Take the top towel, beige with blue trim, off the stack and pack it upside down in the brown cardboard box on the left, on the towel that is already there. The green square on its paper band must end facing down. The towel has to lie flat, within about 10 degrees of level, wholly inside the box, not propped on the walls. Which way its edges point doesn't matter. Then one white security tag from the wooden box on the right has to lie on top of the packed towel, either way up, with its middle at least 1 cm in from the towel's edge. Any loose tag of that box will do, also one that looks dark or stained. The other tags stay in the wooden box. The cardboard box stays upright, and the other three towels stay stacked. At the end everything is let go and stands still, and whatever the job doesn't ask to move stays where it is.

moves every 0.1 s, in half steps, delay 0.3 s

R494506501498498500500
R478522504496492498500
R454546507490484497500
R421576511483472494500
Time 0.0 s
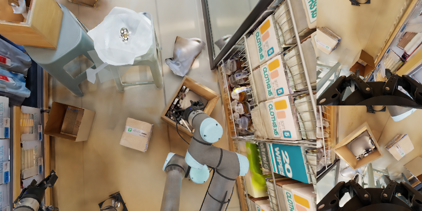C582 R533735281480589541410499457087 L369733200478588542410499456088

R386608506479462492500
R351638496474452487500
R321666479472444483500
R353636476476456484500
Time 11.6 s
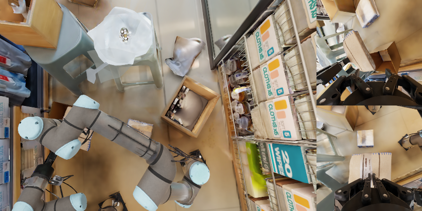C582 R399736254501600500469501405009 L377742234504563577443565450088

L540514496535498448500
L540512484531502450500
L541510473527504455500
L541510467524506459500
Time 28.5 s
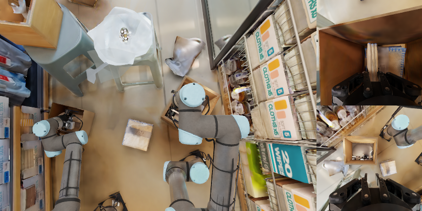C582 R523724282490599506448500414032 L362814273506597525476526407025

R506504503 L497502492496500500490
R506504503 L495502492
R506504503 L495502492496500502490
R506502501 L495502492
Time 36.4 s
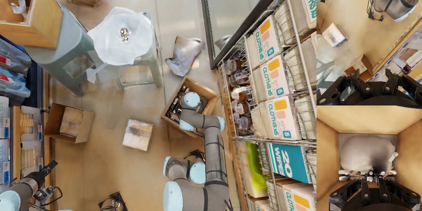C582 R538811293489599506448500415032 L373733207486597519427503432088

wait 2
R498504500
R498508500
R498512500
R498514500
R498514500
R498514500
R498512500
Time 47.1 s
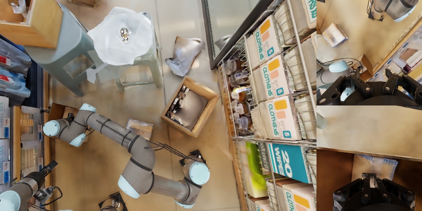C582 R364814267491599515486513402014 L373733207486597519426503432088

R502506502
hold
hold
hold
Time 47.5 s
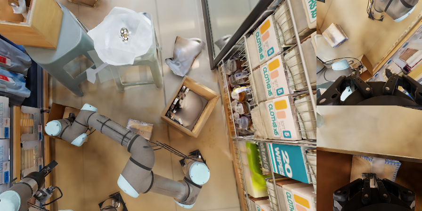C582 R365816267491599514486513402014 L373733207486597519426503432088

hold
R500496500500500502518
R500496500500500502518
R500494500500500502518
R500492500500500502518
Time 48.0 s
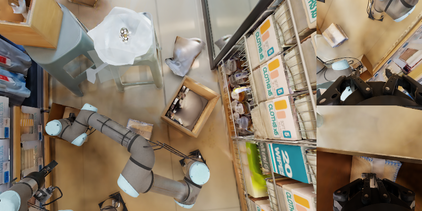C582 R365817267491599514486513402014 L373733207486597519426503432088

R502474496502500502515
R503456494
R507412487
R512374481
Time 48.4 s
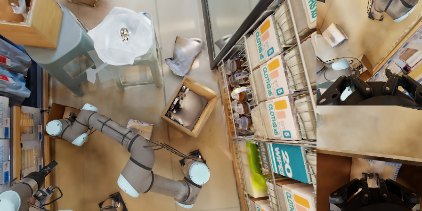C582 R365817267491599514485513402032 L373733207486597519426503432088

R513342474
R513320472
R512356479
R512352477
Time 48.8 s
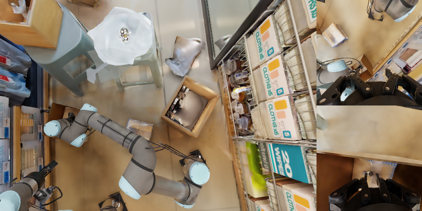C582 R366809266491598515485513402032 L373733207486597519426503432088

R514346476
R510376481
R506408485
R503444490
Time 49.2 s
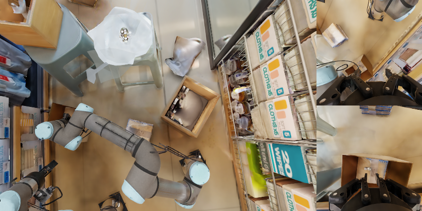C582 R368788263491598515485513402032 L373733207486597519426503432088

R501470494
R500482496
R498490498
R498496498
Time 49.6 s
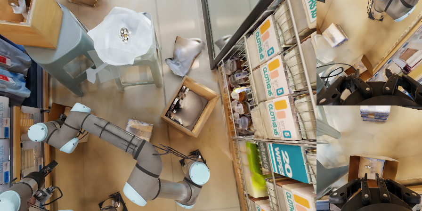C582 R369779262491598515485513402032 L373733207486597519426503432088

hold
hold
R500504500
R500504502
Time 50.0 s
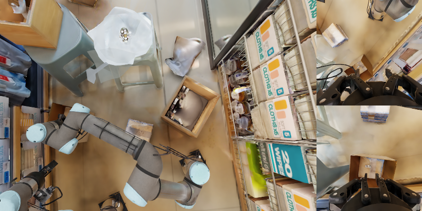C582 R369776261490598515485514402032 L373733207486597519426503432088

R500504502
R500504500
hold
hold
hold
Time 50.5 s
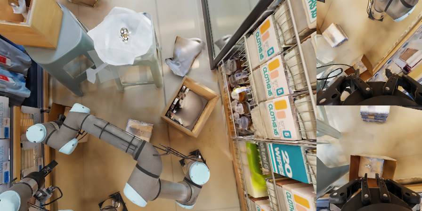C582 R369777261490598515485514402032 L373733207486597519426503432088

hold
hold
hold
hold
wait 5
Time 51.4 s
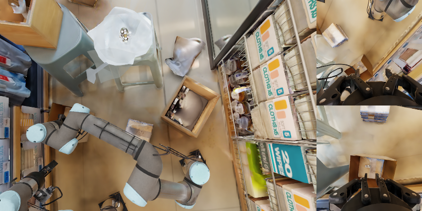C582 R369777261490598515485514402032 L373733207486597519426503432088

done
